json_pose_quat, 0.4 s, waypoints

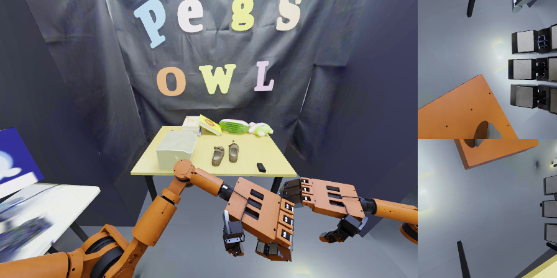R 382 -392 165, -9 -21 -97, -96 -22 14, 98, tips -130 -35 144, -204 -148 123, -182 -179 120, -155 -205 107. L 281 -115 242, 13 26 -96, 35 -92 -20, 44, tips -134 60 129, -138 111 127, -113 136 127, -89 161 115. Base. Head 0 30. Camera 79 2 729, 86 0 -51, 0 -100 0
{"right": {"position": [0.382, -0.392, 0.165], "rotation": [0.111, 0.782, -0.613, 0.028], "gripper": 0.098, "thumb": [-0.130, -0.035, 0.144], "index": [-0.204, -0.148, 0.123], "middle": [-0.182, -0.179, 0.120], "ring": [-0.155, -0.205, 0.107]}, "left": {"position": [0.281, -0.115, 0.242], "rotation": [0.119, -0.975, -0.167, -0.085], "gripper": 0.044, "thumb": [-0.134, 0.060, 0.129], "index": [-0.138, 0.111, 0.127], "middle": [-0.113, 0.136, 0.127], "ring": [-0.089, 0.161, 0.115]}, "base": [0.000, 0.000, 0.000], "head": [0.001, 0.524]}

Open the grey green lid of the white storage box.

{"right": {"thumb": [-0.130, -0.035, 0.145], "ring": [-0.155, -0.205, 0.108]}, "left": {"gripper": 0.043, "thumb": [-0.134, 0.059, 0.129], "index": [-0.138, 0.110, 0.127]}, "base": [0.019, 0.000, 0.013]}
